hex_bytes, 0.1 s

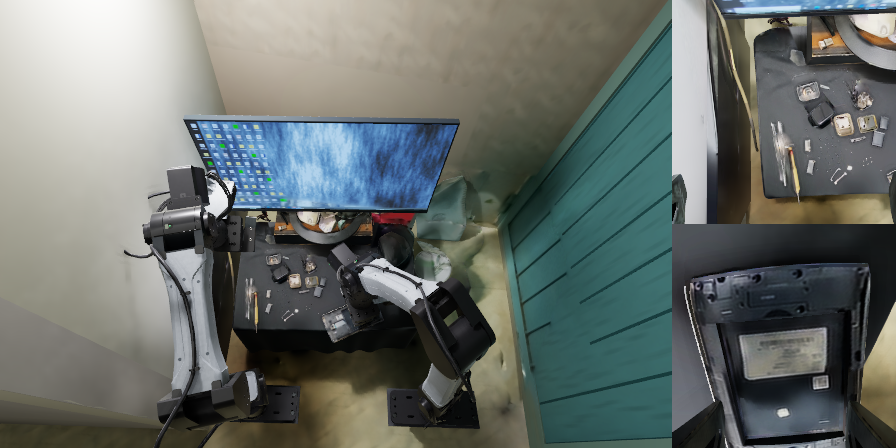R 79 948 319, 2 100 -3, 34 -3 -94, 58. L -211 660 384, 1 87 49, 100 0 -3, 98. Camera 982, 2 85 53, 100 -2 0

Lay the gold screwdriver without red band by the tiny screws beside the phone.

87A7C480180180A81EB13800800800800800800000
